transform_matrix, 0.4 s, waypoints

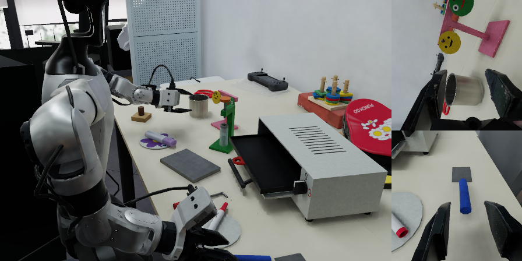R 189 -352 69, 90 -7 -43, -7 -100 1, 39. L 335 286 93, 96 -1 -27, -25 -36 -90, 46. Camera -17 -776 510, 30 85 -42, 94 -33 0
right matrix: 0.431 -0.072 0.900 0.189 -0.024 -0.997 -0.068 -0.352 0.902 0.008 -0.432 0.069; gripper: 0.039
left matrix: 0.091 -0.251 0.964 0.335 -0.932 -0.363 -0.007 0.286 0.351 -0.897 -0.267 0.093; gripper: 0.046

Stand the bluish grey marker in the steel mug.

right matrix: 0.431 -0.071 0.900 0.190 -0.023 -0.997 -0.068 -0.352 0.902 0.008 -0.431 0.069; gripper: 0.040
left matrix: 0.078 -0.443 0.893 0.302 -0.721 -0.644 -0.256 0.286 0.689 -0.624 -0.370 0.083; gripper: 0.044
